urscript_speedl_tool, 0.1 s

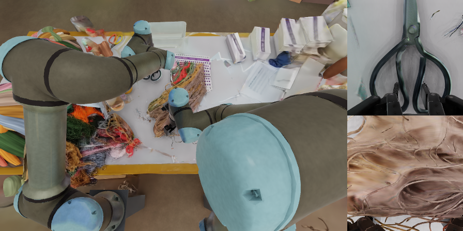R 19 801 301, 0 100 0, 79 0 62, 87. L -139 778 645, 0 100 0, 99 0 -14, 36. Camera 813, 0 91 42, 100 0 0

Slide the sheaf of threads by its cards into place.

speedl(in_tool([0.038, -0.027, 0.003, 0.00, 0.00, 0.13]), a=5) # right
rq_move(0) # right
speedl(in_tool([-0.001, 0.000, 0.040, 0.00, 0.00, 0.00]), a=5) # left
rq_move(255) # left
